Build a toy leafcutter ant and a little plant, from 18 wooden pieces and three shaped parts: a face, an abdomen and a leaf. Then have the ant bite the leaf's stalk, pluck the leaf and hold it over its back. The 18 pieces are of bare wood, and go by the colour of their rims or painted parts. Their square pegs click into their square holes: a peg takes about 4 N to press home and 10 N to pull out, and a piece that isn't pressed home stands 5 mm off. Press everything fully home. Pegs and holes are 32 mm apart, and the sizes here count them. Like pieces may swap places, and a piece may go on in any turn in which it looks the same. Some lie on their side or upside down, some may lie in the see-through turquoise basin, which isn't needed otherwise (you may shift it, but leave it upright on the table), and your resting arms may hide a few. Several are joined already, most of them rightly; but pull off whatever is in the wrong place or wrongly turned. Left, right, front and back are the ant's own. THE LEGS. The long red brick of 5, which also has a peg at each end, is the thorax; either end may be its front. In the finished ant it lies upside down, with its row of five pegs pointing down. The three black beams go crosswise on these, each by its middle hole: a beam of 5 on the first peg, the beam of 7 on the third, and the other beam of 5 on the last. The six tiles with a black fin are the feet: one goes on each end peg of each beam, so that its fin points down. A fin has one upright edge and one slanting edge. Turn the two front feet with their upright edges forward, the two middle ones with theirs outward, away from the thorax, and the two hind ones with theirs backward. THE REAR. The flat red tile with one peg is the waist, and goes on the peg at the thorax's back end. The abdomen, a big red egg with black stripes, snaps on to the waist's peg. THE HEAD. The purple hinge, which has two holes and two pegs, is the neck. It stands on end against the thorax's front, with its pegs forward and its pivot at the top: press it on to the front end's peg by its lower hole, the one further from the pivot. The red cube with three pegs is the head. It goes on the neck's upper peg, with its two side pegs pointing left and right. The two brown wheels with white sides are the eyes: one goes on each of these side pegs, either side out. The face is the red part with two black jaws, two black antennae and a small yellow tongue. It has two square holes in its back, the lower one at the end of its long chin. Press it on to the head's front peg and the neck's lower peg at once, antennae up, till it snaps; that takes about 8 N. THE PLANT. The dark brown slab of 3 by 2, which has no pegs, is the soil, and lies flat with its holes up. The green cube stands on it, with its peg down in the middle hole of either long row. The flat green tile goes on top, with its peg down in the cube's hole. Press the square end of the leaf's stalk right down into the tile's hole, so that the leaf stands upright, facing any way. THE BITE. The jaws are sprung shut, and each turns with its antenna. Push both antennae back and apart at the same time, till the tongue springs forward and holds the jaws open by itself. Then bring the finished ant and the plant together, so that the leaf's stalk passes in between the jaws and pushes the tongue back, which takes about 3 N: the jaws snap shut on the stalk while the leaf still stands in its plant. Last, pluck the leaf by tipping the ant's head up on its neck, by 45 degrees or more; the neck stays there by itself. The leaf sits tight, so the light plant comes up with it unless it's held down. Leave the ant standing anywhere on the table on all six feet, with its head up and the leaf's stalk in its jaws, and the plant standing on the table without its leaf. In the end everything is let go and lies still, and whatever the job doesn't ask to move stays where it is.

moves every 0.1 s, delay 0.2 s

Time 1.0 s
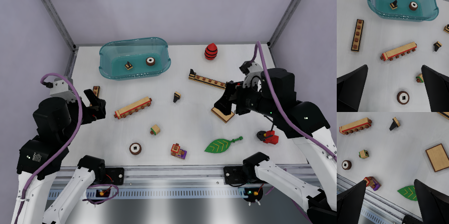C562 R547652342449561561586530542074 L437650340503538593596474507086

R475508496493484486500
R476509495493484486500
R476511493493484485500
R476508490494483486500
R475509489495483485500
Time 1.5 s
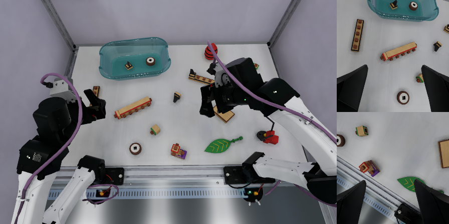C562 R535661341452579538580522556074 L437650340503538593596474507086

R476511488495483485500
R477513486495483484500
R478514485495482484500
R479514483496482484500
R480515482496482484500
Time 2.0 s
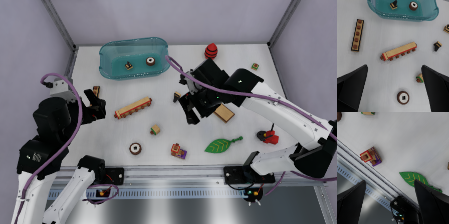C562 R522669334463591518568514573074 L437650340503538593596474507086

R481515480497482484500
R482516479497482484500
R484516478497482483500
R485517477497481483500
R488520476497481482500
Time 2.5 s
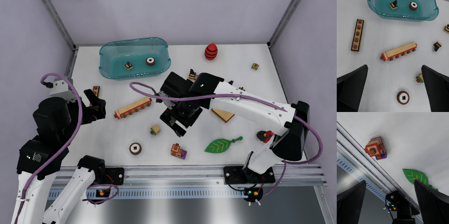C562 R513677326477597506553508585074 L437650340503538593596474507086

R491521477498482483500
R497514482499486486500
R502513490500491490500
R505510497500495494500
R505511500501497496500
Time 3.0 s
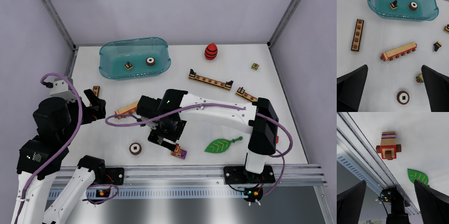C562 R508688317495600498536503593074 L437650340503538593596474507086

R506514500500497496500
R506516499500497496500
R505515500500498496500
R503513500501498497500
R503512500501498497500
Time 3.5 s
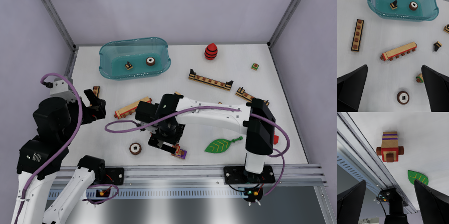C562 R509692317497600498534503594074 L437650340503538593596474507086

R504512499501497497500
R504511499500497497500
R504508499500497497500
R504506500500498497500
R504504499500498497500
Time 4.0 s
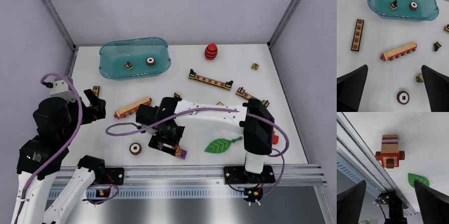C562 R508695316498600498534502594074 L437650340503538593596474507086

R505503499500498497500
R505503499500498497500
R505503499500498497500
R505503499500498497500
R506503499500498497500
R506503499500498497500
R505502499500498497500
R504501499500499497500
R504501499
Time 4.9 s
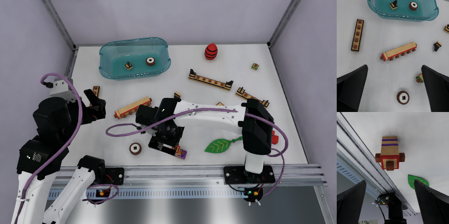C562 R508696317498600498533502594074 L437650340503538593596474507086

R504501499
R504500499
R504500499
R504500499
R504500499
R504500500
R504500500
R504500499
R504499499
R504499499
R504499499
R504499499
R504499499
R503511499
R503520499
R502527499
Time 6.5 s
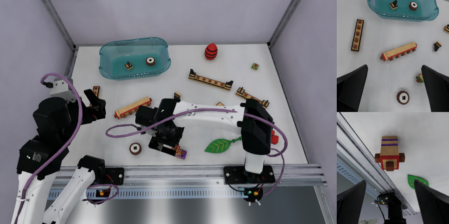C562 R509696316499600499533502594074 L437650340503538593596474507086

R499525500
R494520502501500503500
R492515503501500504500
R493514502501500504500
R494513502500500504500
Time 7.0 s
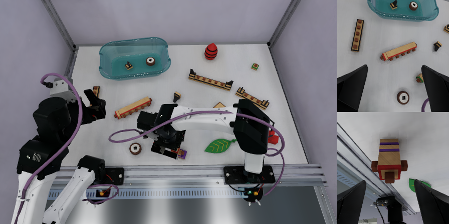C562 R511704316503600498533501594074 L437650340503538593596474507086

R495513502
R495511501
R495510501
R495510501
R496508501
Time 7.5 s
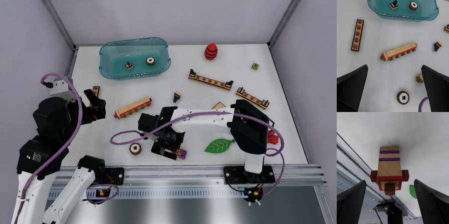C562 R510708316501600498533501595074 L437650340503538593596474507086

R496506501
R497504501
R497503501
R498502500
R498501500
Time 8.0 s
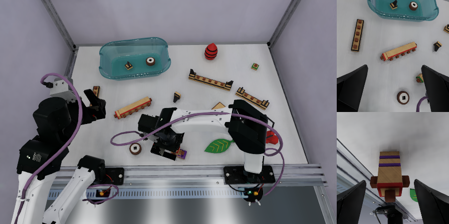C562 R510710316500600498533501595074 L437650340503538593596474507086

hold
hold
hold
hold
hold
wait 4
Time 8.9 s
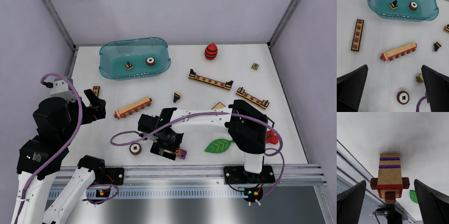C562 R509710316499600499532501595074 L437650340503538593596474507086

R501501499500500500466
R500501499500500500466
R500500499500500500475
R500500500500500500487
R500500500500500500487
